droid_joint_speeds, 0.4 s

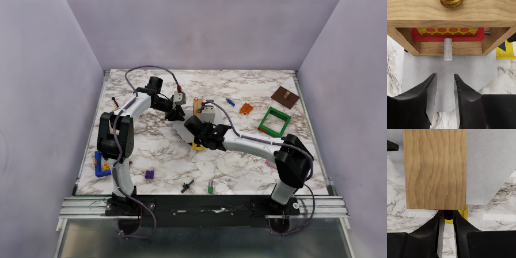R joints 56 100 71 -27 30 47, 288 11 101, 68 12 -72, 4 -99 -13, 12. L joints -13 113 86 -41 58 63, 386 87 110, 0 -87 -50, -100 -1 2, 24. Camera -162 46 951, 50 -1 -87, -1 -100 1

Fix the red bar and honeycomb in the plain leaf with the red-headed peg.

[0.00, 0.00, 0.00, 0.00, 0.00, 0.00, 1.00, 0.00, 0.00, 0.00, 0.00, 0.00, 0.00, 0.71]
